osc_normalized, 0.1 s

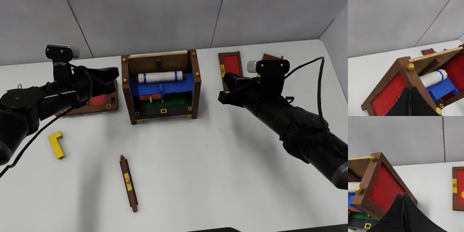R 445 -152 237, 81 37 -46, 21 -91 -35, 0. L 486 117 234, 60 -63 -49, -46 -78 42, 0. Camera 156 6 760, 37 -4 -93, -9 -100 1

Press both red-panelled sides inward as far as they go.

[0.059, 0.022, -0.016, 0.036, -0.004, 0.087, 1.00, 0.002, -0.001, -0.003, 0.000, 0.000, 0.000, 1.00]
